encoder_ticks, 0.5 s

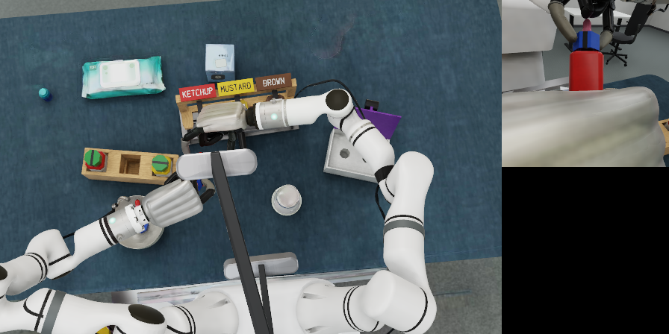R joints 63 -104 67 -42 150 57 125, 340 97 238, -85 46 -27, 44 89 11, 58, tips -21 88 129, -33 141 146, -32 81 87, -42 81 67, -56 83 54. L joints -32 -51 -7 -110 132 70 37, 282 122 288, 47 -33 -81, -3 -93 37, 35, tips -3 93 122, 13 128 146, 18 80 84, 35 78 77, 50 82 63. Camera 63 27 1569, 18 -2 -98, -11 -99 0
2761,860,2815,1566,3758,2702,3476,58,-21,88,129,-33,141,146,-32,81,87,-42,81,67,-56,83,54,1689,1473,1968,791,3550,2841,2473,35,-3,93,122,13,128,146,18,80,84,35,78,77,50,82,63

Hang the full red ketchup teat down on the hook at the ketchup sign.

2749,857,2808,1542,3755,2686,3482,18,-19,92,124,-34,133,145,-32,81,87,-42,81,67,-56,83,54,1689,1472,1968,791,3549,2841,2473,0,-3,93,122,13,128,146,18,80,84,35,78,77,50,82,63
